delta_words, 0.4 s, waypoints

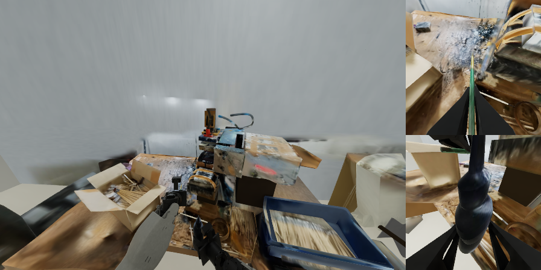R -16 633 353, -57 33 76, 80 0 60, 52. L -134 534 487, -3 61 79, 100 -2 6, 10. Base. Camera 724, 0 33 94, 100 0 0

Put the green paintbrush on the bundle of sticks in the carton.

R right 2 up 4 away 4 ccw 1 close 22 L right 5 up 60 near 20 tipaway 3 tipleft 1 close 10 B500500500
